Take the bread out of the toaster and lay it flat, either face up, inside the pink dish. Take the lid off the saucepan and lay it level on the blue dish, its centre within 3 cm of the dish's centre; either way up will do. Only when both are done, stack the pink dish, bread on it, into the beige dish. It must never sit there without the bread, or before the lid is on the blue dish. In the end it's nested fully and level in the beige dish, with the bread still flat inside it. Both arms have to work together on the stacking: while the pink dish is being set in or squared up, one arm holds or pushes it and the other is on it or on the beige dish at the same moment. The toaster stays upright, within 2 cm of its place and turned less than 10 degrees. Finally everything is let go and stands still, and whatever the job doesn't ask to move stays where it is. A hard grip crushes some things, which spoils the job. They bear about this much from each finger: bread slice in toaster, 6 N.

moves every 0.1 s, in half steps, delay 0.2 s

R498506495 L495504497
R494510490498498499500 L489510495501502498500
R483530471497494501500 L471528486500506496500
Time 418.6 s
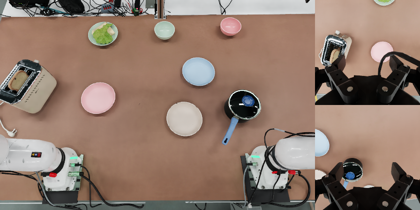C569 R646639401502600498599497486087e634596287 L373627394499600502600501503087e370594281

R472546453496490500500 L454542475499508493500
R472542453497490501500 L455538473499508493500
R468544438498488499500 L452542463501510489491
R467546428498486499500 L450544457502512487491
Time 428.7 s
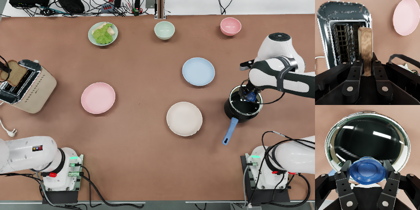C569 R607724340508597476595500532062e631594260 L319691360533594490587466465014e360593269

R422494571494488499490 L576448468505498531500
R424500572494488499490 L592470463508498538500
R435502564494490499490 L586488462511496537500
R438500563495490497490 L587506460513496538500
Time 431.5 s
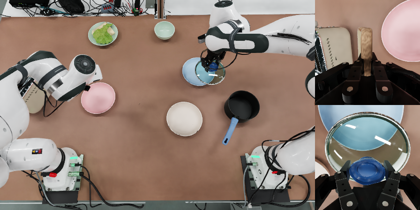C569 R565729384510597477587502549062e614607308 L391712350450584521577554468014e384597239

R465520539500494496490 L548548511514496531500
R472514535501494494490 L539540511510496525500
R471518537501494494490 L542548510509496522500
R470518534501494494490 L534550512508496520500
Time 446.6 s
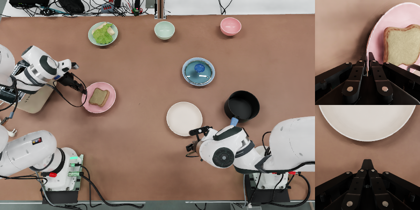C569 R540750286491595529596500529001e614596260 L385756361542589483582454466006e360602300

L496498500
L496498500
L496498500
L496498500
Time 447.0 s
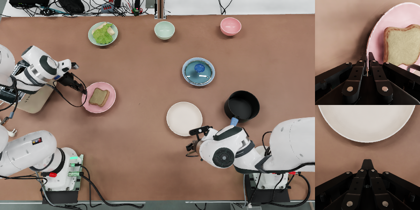C569 R540750287491595529596500529001e614596260 L385756361542589483582454467006e360602300

L496498500
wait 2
L500496500
L503494499
L505486498
L507478499
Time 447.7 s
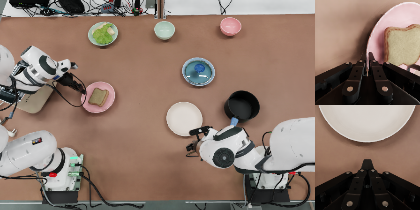C569 R540750286491595529596500529001e614596260 L384756361542589483583454467006e360601300

L515458496
L524440496
L537422494
L549412491
L568416485
L580424477498500504493
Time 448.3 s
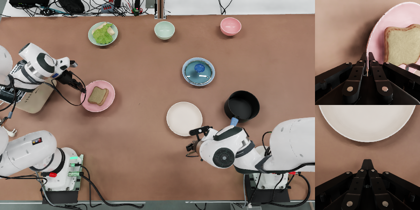C569 R540750286491595529596500529001e614596260 L386750361543589482581454465006e362599296

L593446470
L598464468498502504493
L588478470498502504493
L588488472498502504493
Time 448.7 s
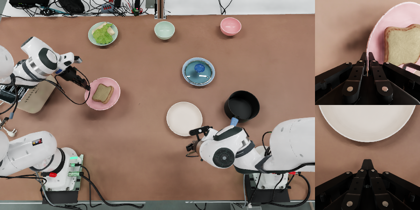C569 R540750286491595529596500529001e614596260 L397740360543589482580454463006e368596288

L588494476498502504493
L588496479498502504493
L592498481498502504493
L597498481500502504493
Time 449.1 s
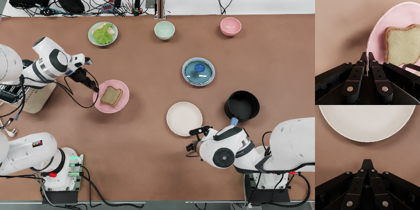C569 R540750286491595529596500529001e614596260 L410739356542588479579453459006e372595285

L597500485499502502493
L601500485499502502493
L605500487500502500493
L605502492498502499493
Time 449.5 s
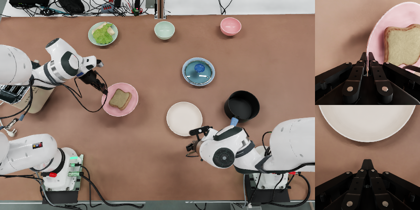C569 R540750286491595529596500529001e614596260 L423738352539589478577455455006e375595285

L611504492496502498493
L613504493496502498493
L612506495496502498493
L613506493496504498493
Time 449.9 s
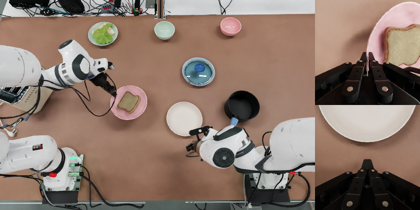C569 R540750286491595529596500529001e614596260 L436738349538590477576456452006e377596285

L611506492496506498493
L608506493497506501493e519522552
L610506494497506501493e523524554
L613508493497506501493
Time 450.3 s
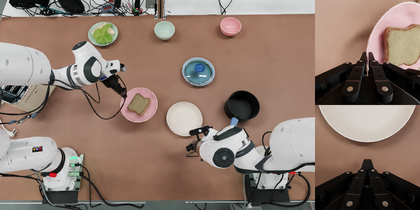C569 R540750286491595529596500529001e614596260 L450738346537589475573455449006e379597290

L608508493
L607508495497504501493
L607510495497504501493
L605508496497504501493
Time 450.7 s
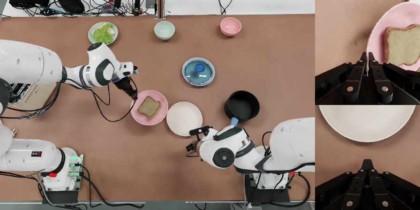C569 R540750286491595529596500529001e614596260 L464738343536589473571455445006e383600294

L609508496497504501493
L612508495498504499493
L609508496498504499493
L612512495498504499493
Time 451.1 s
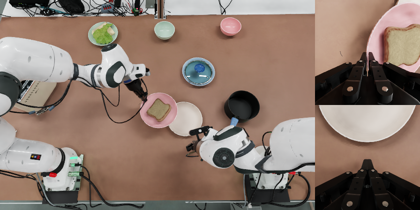C569 R540750286491595529596500529001e614596260 L477738341534589471568455442006e387603299

L612514495497504501493
L606514497
L600516496
L590516498496498500493
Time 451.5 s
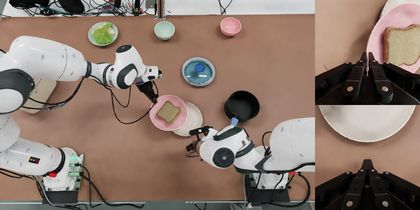C569 R540750286491595529596500529001e614596260 L491739338533590470565455439006e392607304

L579516499
L568514502
L551510505
L545510504
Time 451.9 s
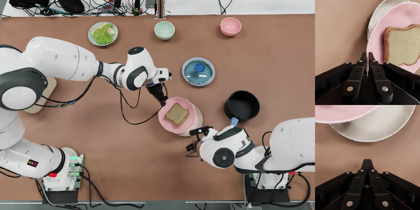C569 R540750286491595529596500529001e614596260 L501741337533589469564455438006e397612308

L540508504500496500493
L538508503
L538508503
L540508504
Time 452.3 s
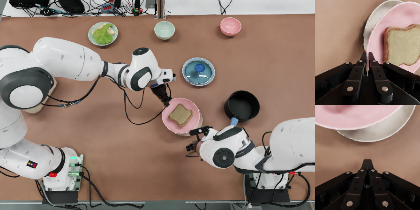C569 R540750286491595529596500529001e614596260 L506742336533589468564454438006e400614310

L538508505
L536508504
L536508504
L530506506
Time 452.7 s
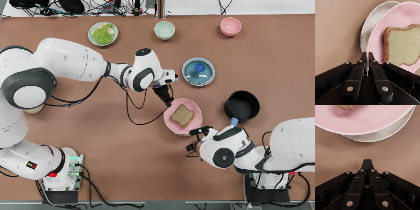C569 R540750286491595529596500529001e614596260 L508742336533589468564454438006e401615310

L526506506
L523504507
L521504508
L521504508
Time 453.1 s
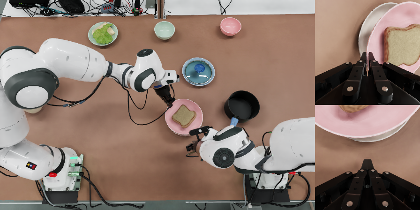C569 R540750286491595529596500529001e614596260 L510743335533589468564454438006e402616311

L520504505
L518504504
L515502501
L510500498
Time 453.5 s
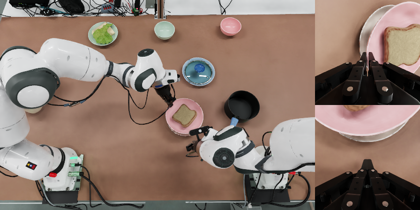C569 R540750286491595529596500529001e614596260 L511743336533589469565455438006e403617311

L505498498
L501496498
L498496499
L496496500
